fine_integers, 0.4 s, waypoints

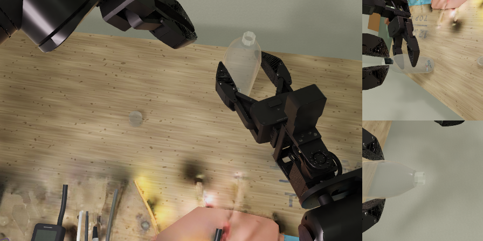R 627 -154 128, 92 34 -18, 34 -94 0, 65. L 598 -56 246, 7 -67 -74, 99 16 -5, 13. Camera 157 1 866, 43 -6 -90, -2 -100 6
62722,-15387,12766,-22219,-3960,-18553,6519,59796,-5608,24568,16206,19408,-6737,1314

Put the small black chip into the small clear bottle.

62723,-15385,12768,-22211,-3965,-18558,5198,60874,-11338,25297,14436,18009,-7699,660
